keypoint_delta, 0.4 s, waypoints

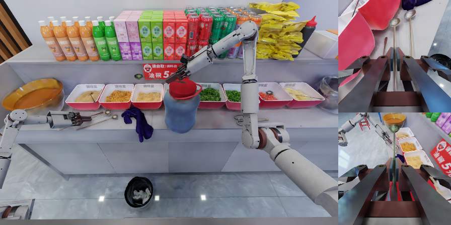R 2 341 534, -75 65 15, 20 0 98, 5. L -484 644 582, 50 63 60, 47 39 -79, 6. Base. Head 0 46. Camera 1484, 0 71 70, 100 0 0

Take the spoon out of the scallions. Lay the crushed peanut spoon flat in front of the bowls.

R500500500501500505499500495 L502498502505506489493496509 B500500500
